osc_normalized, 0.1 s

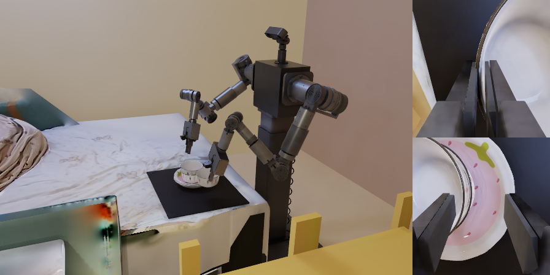R 500 -70 162, 24 18 -95, 0 -98 -19, 30. L 488 241 142, 23 -24 -94, -18 -96 20, 4. Camera 1038 1674 905, -32 -88 -34, -94 35 0

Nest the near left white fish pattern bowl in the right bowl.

[-0.004, -0.024, 0.029, 0.000, 0.000, 0.000, 0.23, -0.002, 0.002, 0.029, 0.000, 0.000, 0.000, 1.00]
